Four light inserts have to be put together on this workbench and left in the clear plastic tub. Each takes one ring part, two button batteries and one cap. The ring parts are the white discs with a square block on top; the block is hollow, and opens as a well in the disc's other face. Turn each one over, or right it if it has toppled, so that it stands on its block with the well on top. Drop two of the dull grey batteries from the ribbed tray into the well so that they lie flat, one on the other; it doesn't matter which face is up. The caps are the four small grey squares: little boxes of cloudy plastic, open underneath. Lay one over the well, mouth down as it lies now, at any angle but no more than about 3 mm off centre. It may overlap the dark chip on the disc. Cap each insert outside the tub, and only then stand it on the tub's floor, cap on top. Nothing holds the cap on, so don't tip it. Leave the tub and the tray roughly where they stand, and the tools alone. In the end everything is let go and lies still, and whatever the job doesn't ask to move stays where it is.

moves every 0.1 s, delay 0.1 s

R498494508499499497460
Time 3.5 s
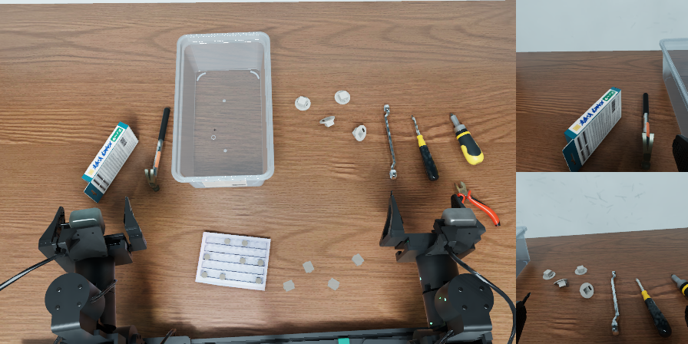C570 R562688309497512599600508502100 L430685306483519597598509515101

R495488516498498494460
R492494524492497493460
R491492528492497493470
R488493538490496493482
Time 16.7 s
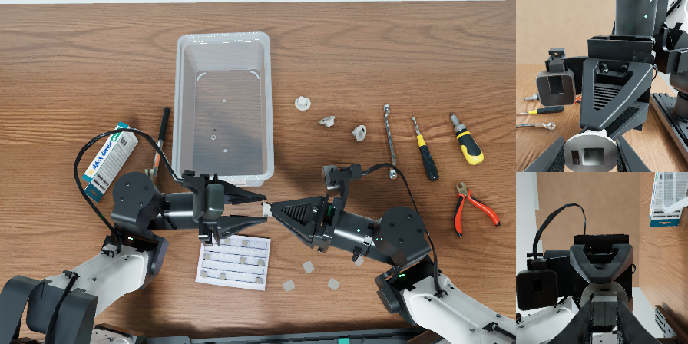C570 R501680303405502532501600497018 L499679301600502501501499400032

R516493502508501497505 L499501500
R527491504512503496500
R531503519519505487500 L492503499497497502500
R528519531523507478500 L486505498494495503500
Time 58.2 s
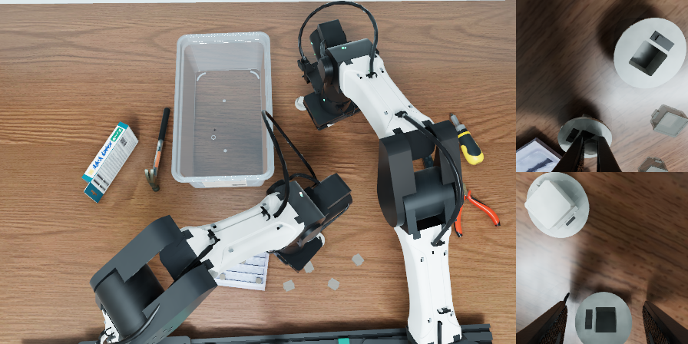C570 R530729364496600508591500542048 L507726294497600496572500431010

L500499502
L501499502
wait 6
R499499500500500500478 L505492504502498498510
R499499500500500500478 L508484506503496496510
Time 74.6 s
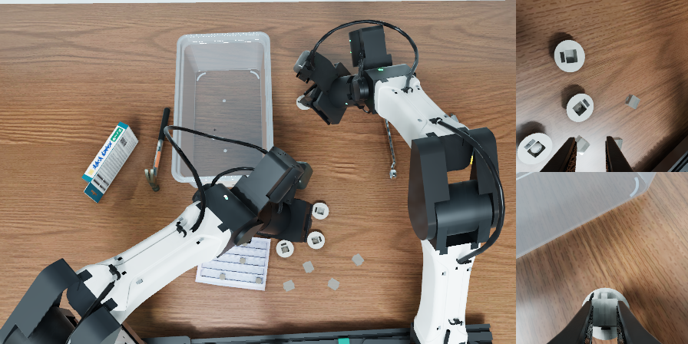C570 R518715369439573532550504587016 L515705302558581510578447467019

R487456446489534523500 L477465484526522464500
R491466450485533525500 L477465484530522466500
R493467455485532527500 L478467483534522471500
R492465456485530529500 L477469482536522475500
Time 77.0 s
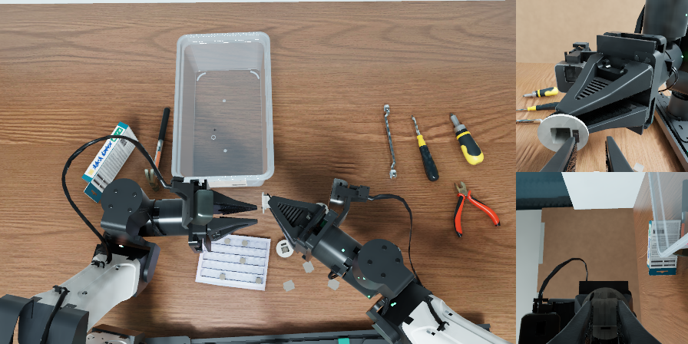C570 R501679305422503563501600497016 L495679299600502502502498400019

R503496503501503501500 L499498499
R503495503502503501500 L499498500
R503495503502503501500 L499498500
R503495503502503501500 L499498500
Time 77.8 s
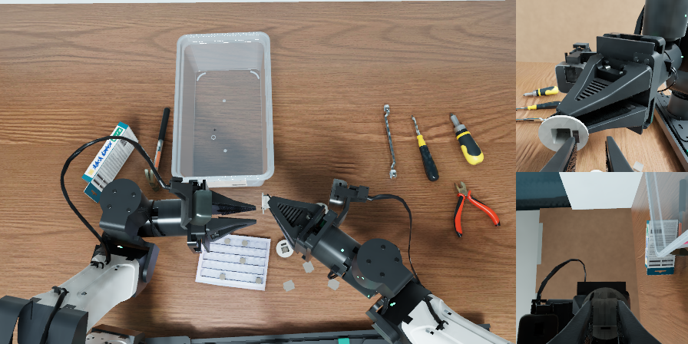C570 R501680305422504563502600495016 L494679299600502502502498400019

R503492503503503501500
R503492503503503501500
R503492503503503501500 L505497514501500499528
R503492503503503501500 L510495528501500499528
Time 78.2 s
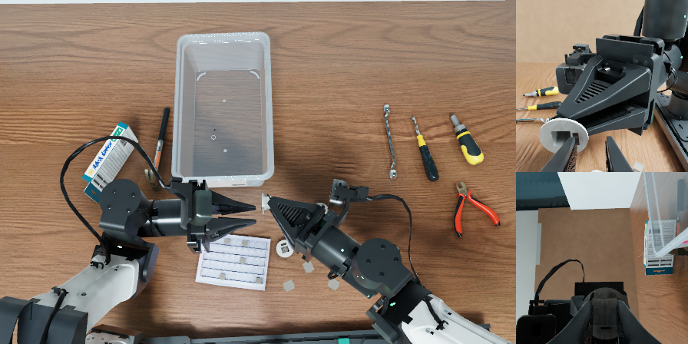C570 R501680305422505563502600495016 L494678299600502502502499400026

R503492503502503501500 L516495527499500499514
R503492502502503501500 L519493518
R503492502502503501500 L515494508501499499500
R502494502502502501500 L509495509503498499500
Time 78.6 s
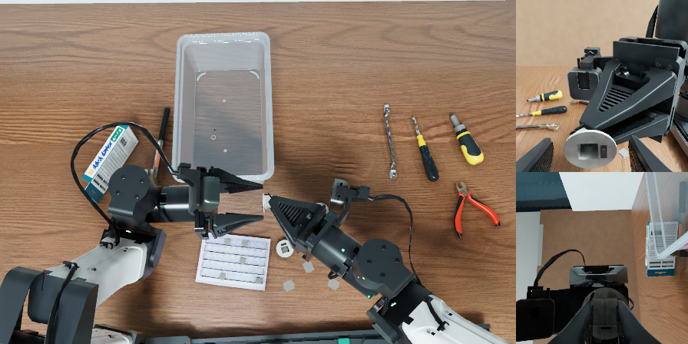C570 R501679306423504564502600496016 L498678303600501500500500400047

R501495502 L506497509502497500500
R501496501 L506498508
R501497501 L503502504499499500500
R501496501 L500506499498499500500
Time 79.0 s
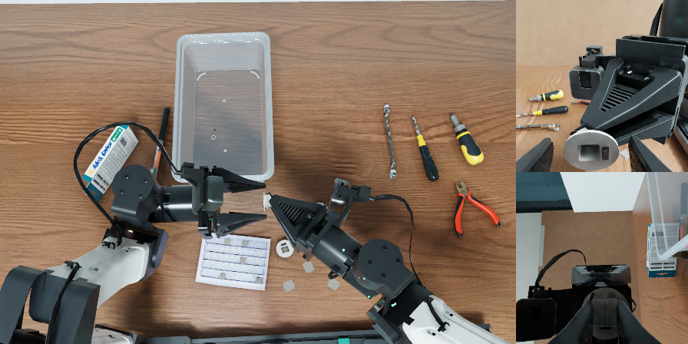C570 R501679306423503564501600496016 L498678304600501501501500400047

R501497501 L500507499
R501497501 L501508500496499501500
R501497501 L502505502
R501497501 L502504502
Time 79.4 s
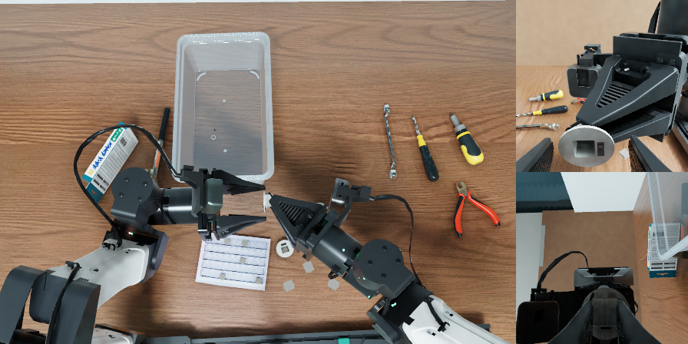C570 R501679306423503564501600496016 L498679303600502501501500400047

R501497501 L502503502
R501497501 L502502502
R501497501 L502502502
R501497501 L502502502
R501497501 L501502502
R501497501 L501502503
R500497501 L501502502
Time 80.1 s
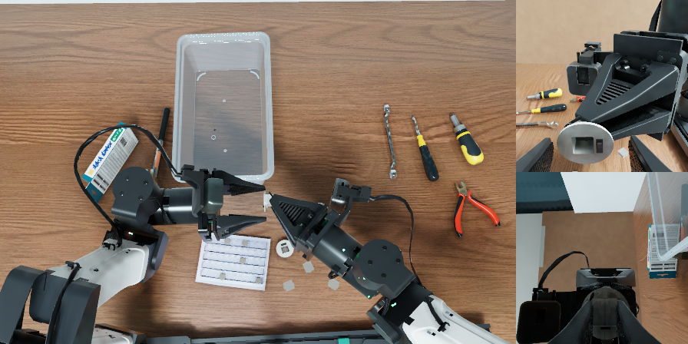C570 R501679306424503564501600496016 L498679303600502501501499400047

R500497500 L501502502
R500497500 L501502502
R500497500 L501502502
R500497500 L505501503500498500500
R500497500 L508500505500496500500
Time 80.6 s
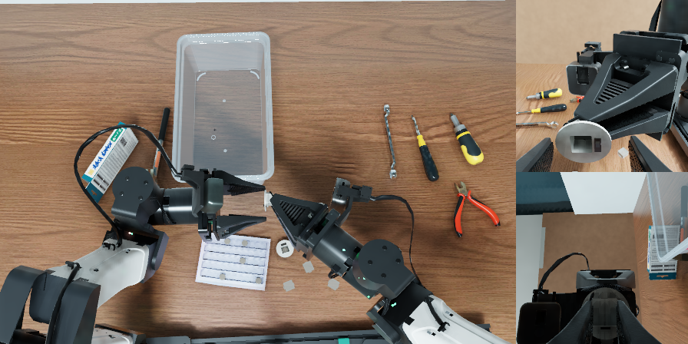C570 R502679306424503565501600496016 L498679303600502501501499400047

R500497500 L507500505500496500500
R500497500 L505500504500497500500
R500497500 L502500503
R499498500 L501500502
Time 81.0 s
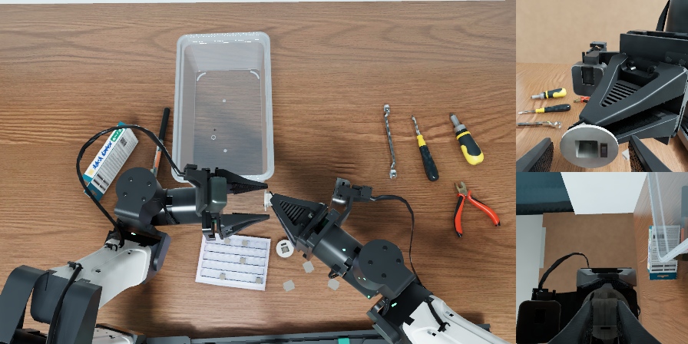C570 R502679306424503565501600497016 L499679304600502504504499400047

hold
hold
hold
hold
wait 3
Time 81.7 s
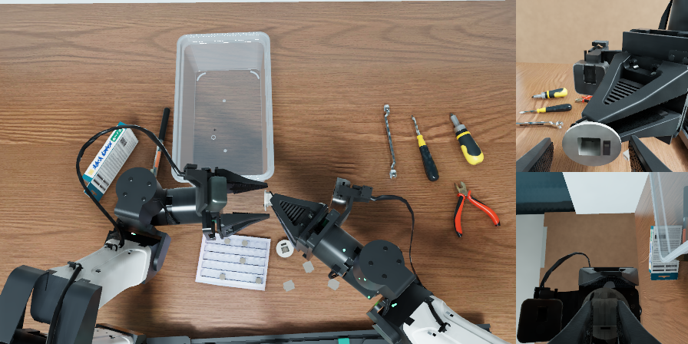C570 R502678306424502565501600497016 L499679304600502505505499400047

hold
hold
hold
hold
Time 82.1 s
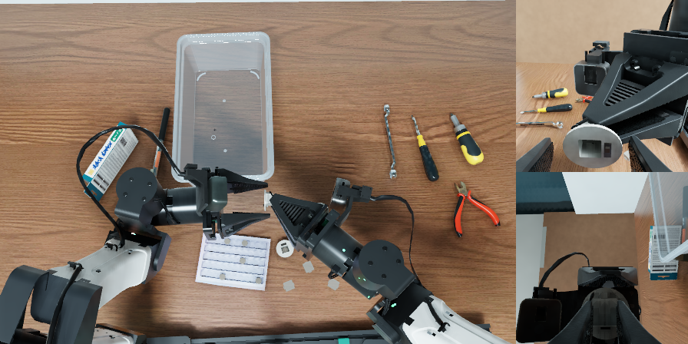C570 R502678306424503565501600497016 L499679304600502505505499400047

hold
L500500500500500500479
L500500500500500500479
L500500500500500500489
L500500501500500500495
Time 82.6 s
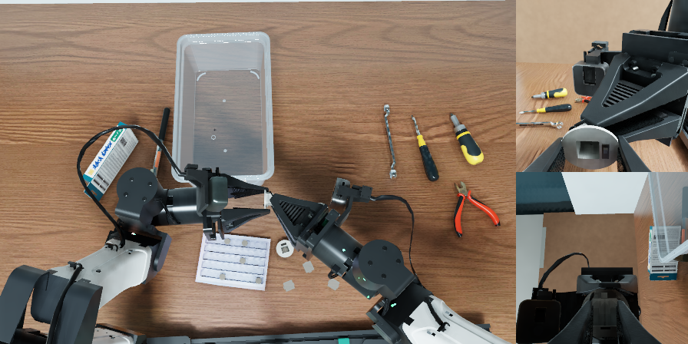C570 R502679306424503565501600497016 L500679304600502505505499400032

L500500501500500500495
L499500501500500500495
L500500501500500500505
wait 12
R502496499502500500514
R504494498503500499510
R512489493505501498505 L499499500
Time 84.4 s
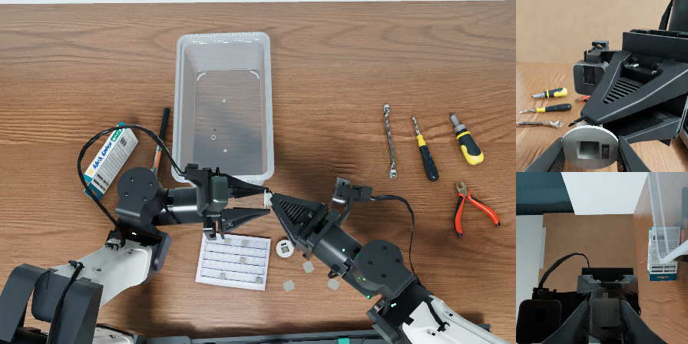C570 R502678306424502565501600498023 L500679304600502505505498400032

R519486489506502497500 L498499500500500500500
R527487493507506490500 L492501500494497501500
R532494498506509483500 L487504499488494503500
R536502505505512475500 L495503503482490507500
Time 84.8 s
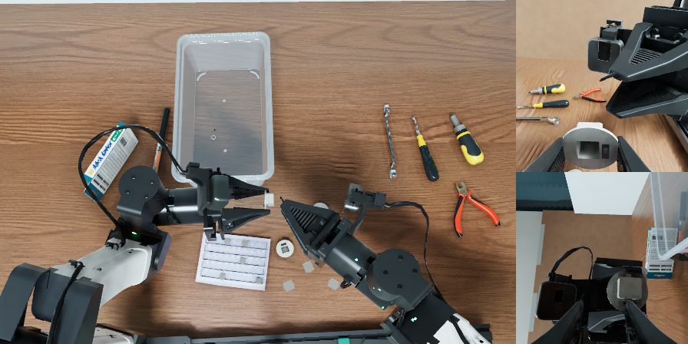C570 R507676302425507566509600499026 L499681305600504505505492400032

R538499509506513472500 L505502507480486510500
R543501510505513466500 L511506512479484515500
R548504511504512461500 L513509513478483519500
R553509513500509456500 L512518513478482526500
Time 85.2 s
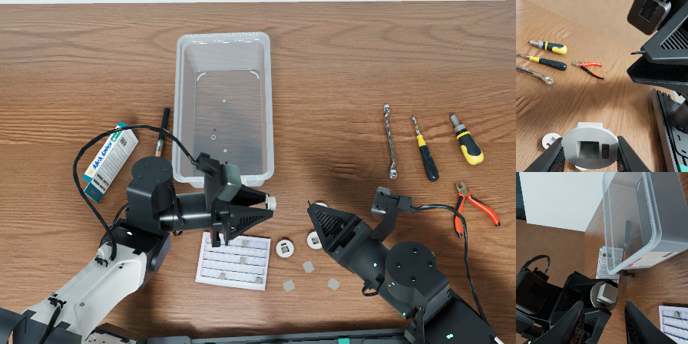C570 R519679302439532572541591494026 L501687304596524511520461410032

R556515514495505452500 L512524514478483531500
R557517513490499452500 L511525516482484537500
R556517511487494454500 L510529517484486541500
R557516510483488458500 L509530517489489544500
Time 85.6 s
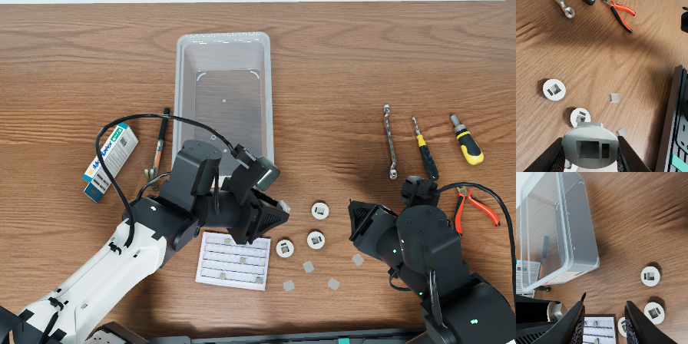C570 R537684304468566567578559479026 L506696304578562507547449429032

R557516509478483462500 L508530518493492546500
R558517508473478468500 L507531518497495548500
R557518507470474474500 L507532517500498548500
R553517506470472482500 L505539517504501542500
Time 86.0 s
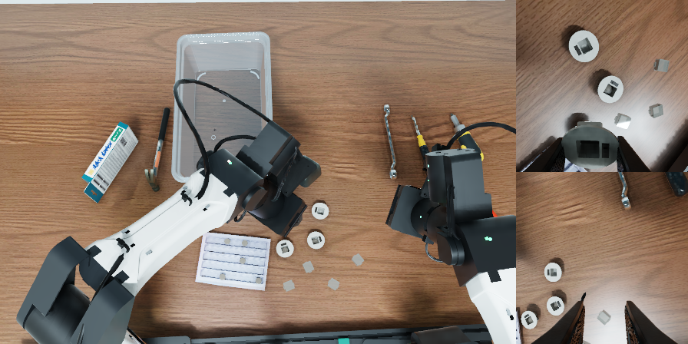C570 R557690306493592538596517476026 L510707305535594496570471435032

R550516505471472488500 L504544517507502537500
R539512503478476494500 L500539515507500522500
R530509502484481497500 L498529513507498509500
R519504499491487497500 L496512510506497502500
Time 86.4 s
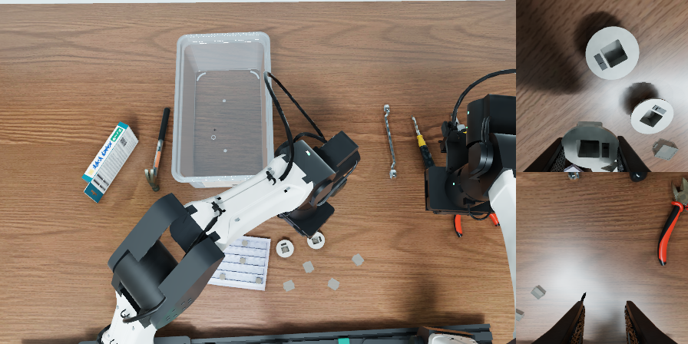C570 R572695309498600507600502496026 L514721308502600497572497431032

R514503497494493497500 L493506503502497502500
R509502494496497497500 L485511494497499504500
R508503494496499498500 L480515489495500505500
R504508492495502499500 L482514489495500504500
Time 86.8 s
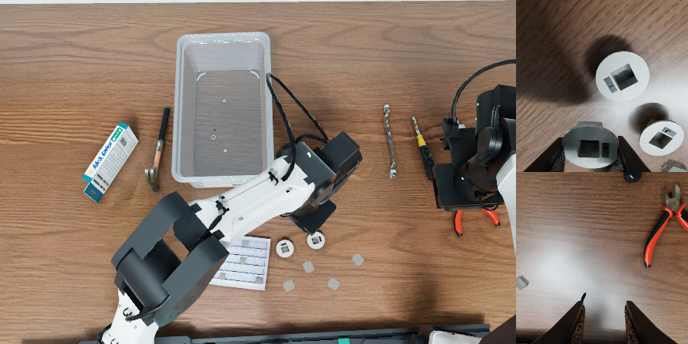C570 R575695310499600504600501505026 L514723310501600501572500431032

R501513489494504499500 L487510492496500503500
R501513489494504500500 L491506496
R502513487493504500500 L491505497
R502513487493504500500 L491505497
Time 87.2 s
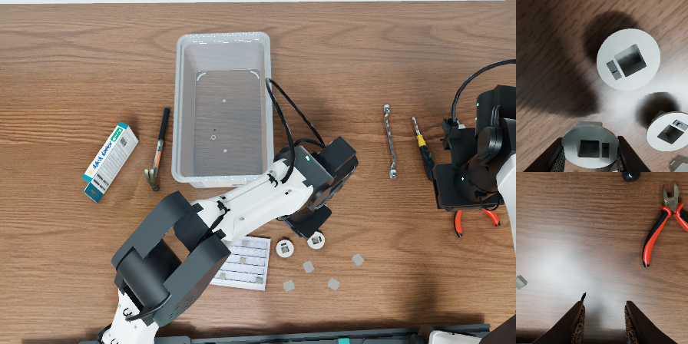C570 R575695309500600504600500505026 L512725308499600499572500430032

R502513487493504500500 L491505497
R502513487493504500500 L491505497
R502513487494504500500 L491505497
R502513487493504500500 L492504498
R502510491495503500500 L495502498
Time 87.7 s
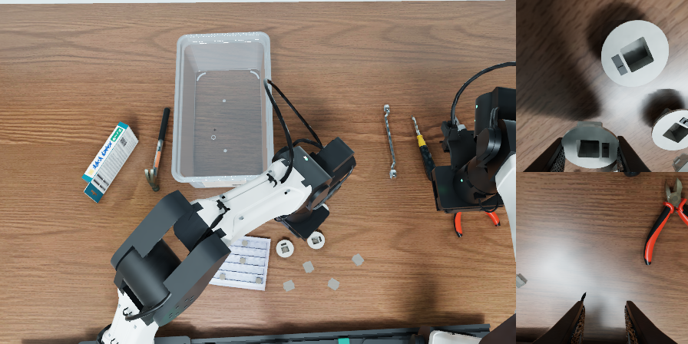C570 R575696308499600502600500504026 L511725308498600498572500430032

R502508492496503500500 L498501499
R502507492496502500500
R502507492496502500500
R501507493496502500500
R501507493496502499500
R501507493496502500500
R502507493496502500500
R502507493496502500500
R501506493497502500500
R501506493497502500500
R501506492497502500500
R502506493497502500500 L500505500
R501506493497502500500 L500509500
R501506493497502500500 L500509500
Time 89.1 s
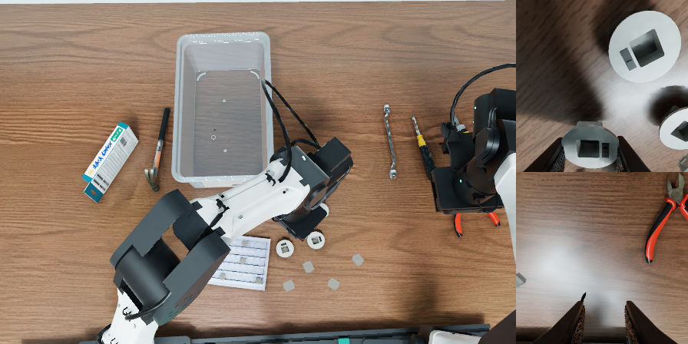C570 R575697308500600501600500504026 L510726308498600497572500431032

R501506493497502500500 L501507500
R502506493497502500500 L501504500
R501506493497502500500 L501503500
R501506493497502500500 L501503501
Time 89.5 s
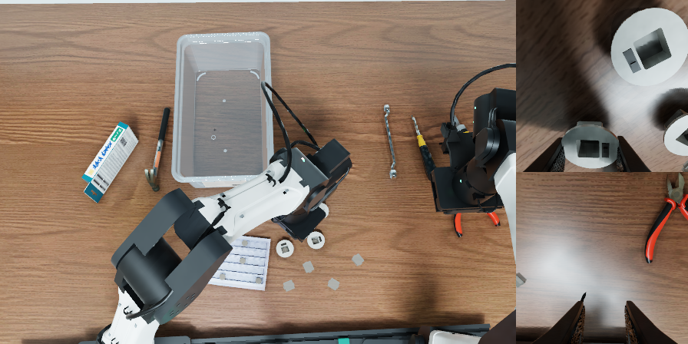C570 R575697308500600501600500504026 L510727308497600497572500431032

R501506493497502500500 L501503501
R501506493497502500500 L501503501
R501506493497502500500 L502503500
R501506493497502500500 L502503500
R501504494497502500500 L501503500
R501503496 L501502500
R501502497 L501502500
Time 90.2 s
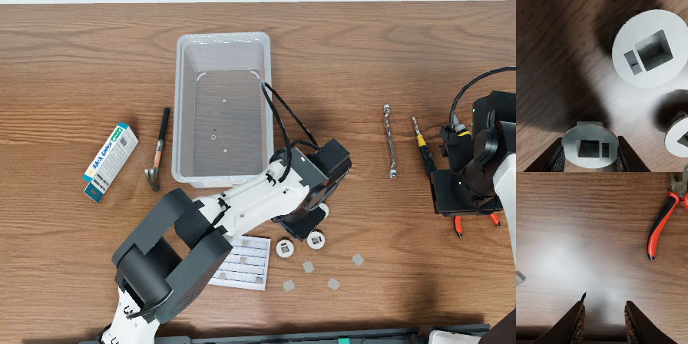C570 R575698307499600499600501503026 L510728308497600497572500431032

R501502498 L501502500
R501502497 L501502500
R501502497 L501502500
R501502497 L501502500
R501501498
R501501498
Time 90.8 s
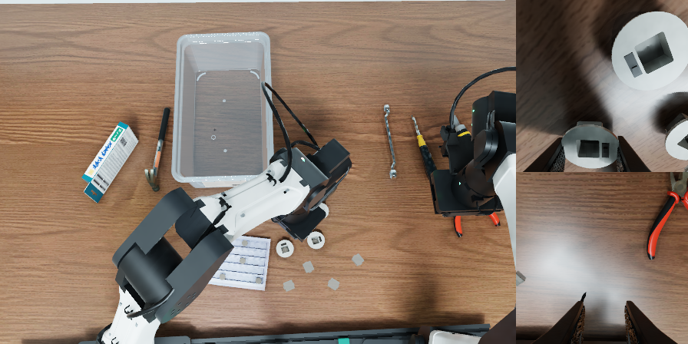C570 R575698307499600499600501502026 L510728308497600497572500431032

R501501498
R501501499
R501501499
R501501499
R501501499 L504492503501500498518
R501501499 L507485506503500497518
L508475505503498496510
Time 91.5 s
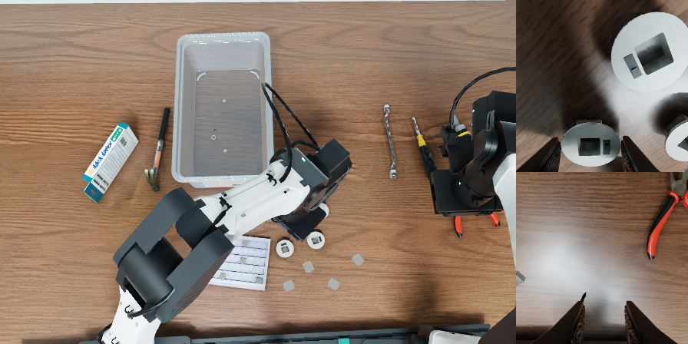C570 R575698307500600499600500502026 L510728308498600497572500431043

L509464503504497496500
L499463488503490497500
L489463474503483497500
L477472455503472497500
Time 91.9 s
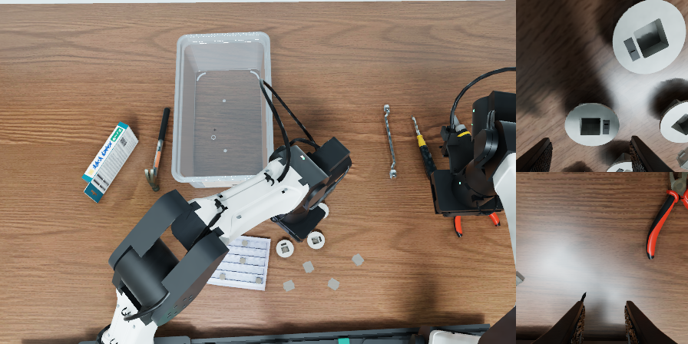C570 R575698307500600498600500502026 L508724306497600496575500434049

L471485442503464497500
L472495442503461496500
L474498447503460496500
L485503467502470497500
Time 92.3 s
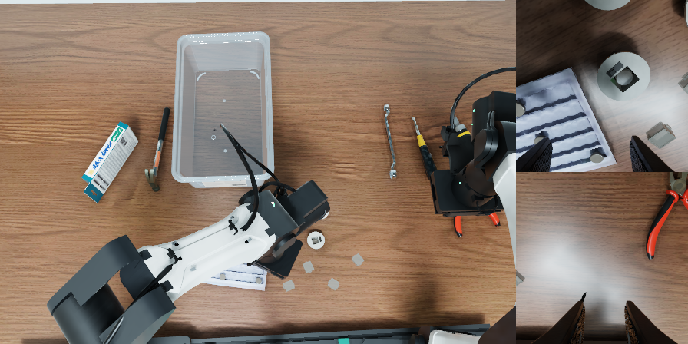C570 R575698307500600498600500502026 L497722288498600497591501458049

L496508484502480497500
L503505496502489497500
L501500497501494499500
L500501496500497501500
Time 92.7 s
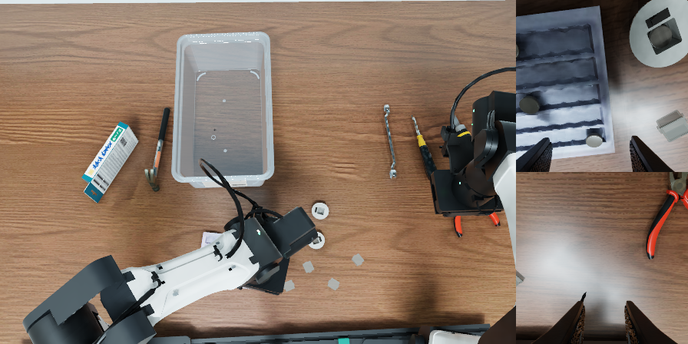C570 R575698307500600498600500502026 L494725282500600498597499477049

L500504496499498502500
L499504497499500502500
L498502499500502501500
hold
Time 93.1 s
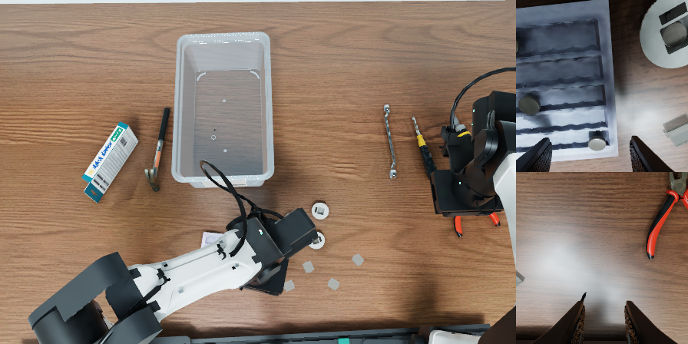C570 R575698307500600498600500502026 L494726282498600497598501478049

hold
hold
L501498500
L501498500
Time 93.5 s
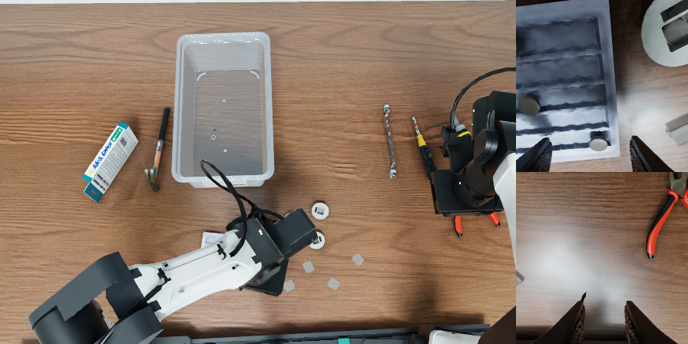C570 R575698307500600498600500502026 L493726281498600497597501477049

L501498501
L501498501
L501498501
L501498501
L501498501
L501498501
L501498500
L501498500
L503501498500498500471
L506504495500497500471
L505503496500499500486
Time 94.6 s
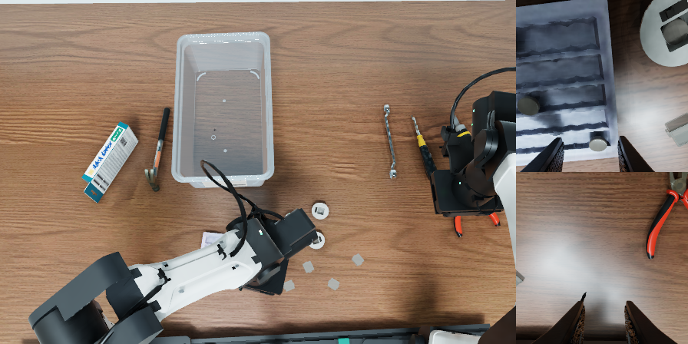C570 R575698307500600498600500502026 L494726281499600497597501476027

L501503499500500501500
L498503500
L498503500
L499503500
L499503499
L498503499
L498503500
L499503499
L499503499
L498503500
L498503499
L499503499
L498503500
L499503500
L499503499
L499504499
L499504499
L498504499
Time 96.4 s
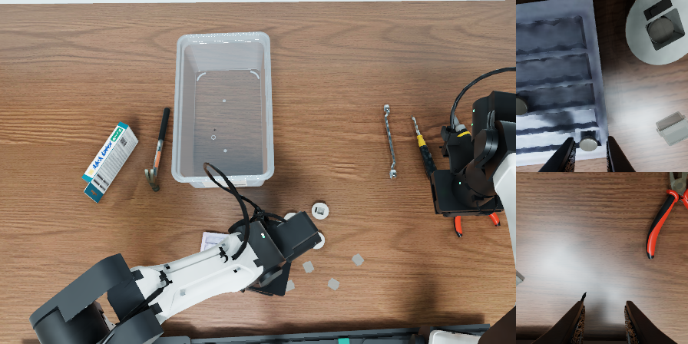C570 R575698307500600498600500502026 L495726281500600498597500476020

L498504499
L498504499
L498503499
L498503499
L498504499
L498504499
L498503499
L498503499
L498504499
L498504499
L498503499
L497504500
L497505500
L496505500
L496505499
L497504499
L498503500
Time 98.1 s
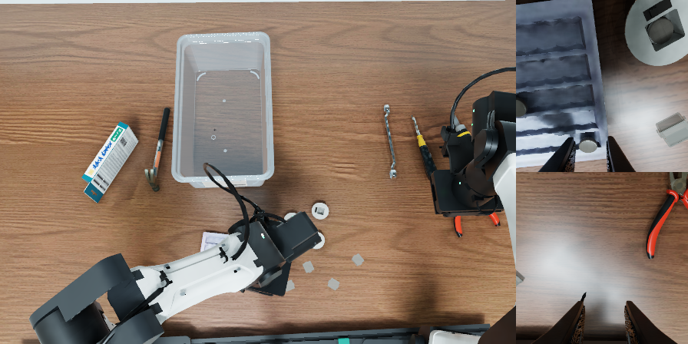C570 R575698307500600498600500502026 L495727281500600498597500476020

L498503500
L498503500
L498503500
L498503500
L498502500
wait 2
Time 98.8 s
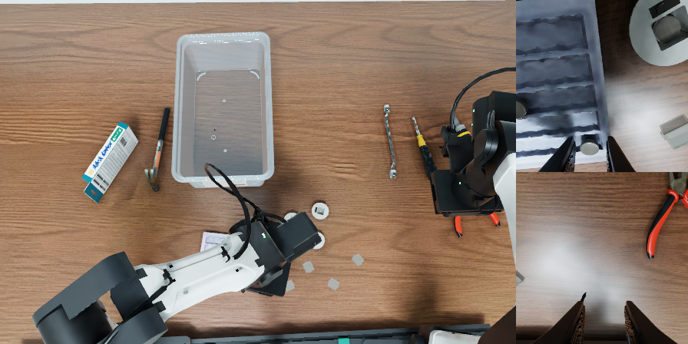C570 R575698307500600498600500502026 L495727281499600497597501476020

hold
L499500500500499500488
L500500501500499500488
L499500500500499500495
hold
